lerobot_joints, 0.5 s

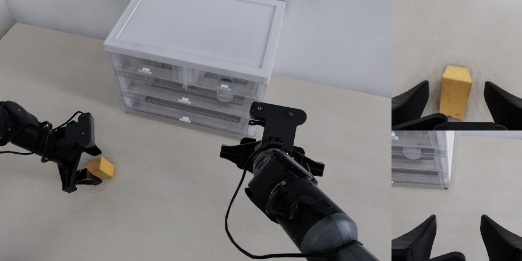R joints 31 89 -59 -40 36 62, 357 -121 174, 65 2 -76, 5 -100 2, 54. L joints 5 101 -41 -49 37 113, 295 238 37, 20 -43 -88, -90 -44 2, 68. Camera 33 -78 692, 53 16 -83, 28 -96 0
{"right_j1.pos": 31.0, "right_j2.pos": 89.2, "right_j3.pos": -58.7, "right_j4.pos": -40.5, "right_j5.pos": 35.8, "right_j6.pos": 62.4, "right_grip.pos": 55, "left_j1.pos": 4.9, "left_j2.pos": 100.6, "left_j3.pos": -40.8, "left_j4.pos": -48.9, "left_j5.pos": 37.1, "left_j6.pos": 113.0, "left_grip.pos": 69}

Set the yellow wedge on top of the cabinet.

{"right_j1.pos": 31.0, "right_j2.pos": 89.2, "right_j3.pos": -58.7, "right_j4.pos": -40.5, "right_j5.pos": 35.8, "right_j6.pos": 62.4, "right_grip.pos": 55, "left_j1.pos": 3.9, "left_j2.pos": 103.0, "left_j3.pos": -40.4, "left_j4.pos": -51.5, "left_j5.pos": 34.4, "left_j6.pos": 115.6, "left_grip.pos": 59}
